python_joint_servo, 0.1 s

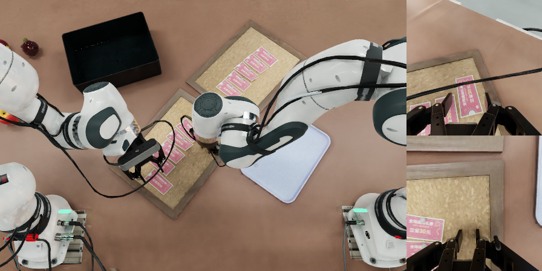R joints 42 34 23 -118 -25 149 123, 230 12 17, 0 1 -100, -63 -78 -1, 29. L joints 25 22 -73 -160 -33 156 129, 125 192 55, -50 -31 -81, -57 82 3, 63. Camera -91 12 1038, 34 1 -94, 0 -100 -1
right.servo_j([0.739, 0.597, 0.398, -2.058, -0.441, 2.594, 2.146])
right.gripper.move(0.029)
left.servo_j([0.440, 0.387, -1.277, -2.790, -0.582, 2.727, 2.250])
left.gripper.move(0.063)

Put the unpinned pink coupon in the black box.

right.servo_j([0.739, 0.604, 0.397, -2.059, -0.441, 2.596, 2.145])
left.servo_j([0.057, 0.136, -1.242, -2.838, -0.542, 2.898, 1.734])
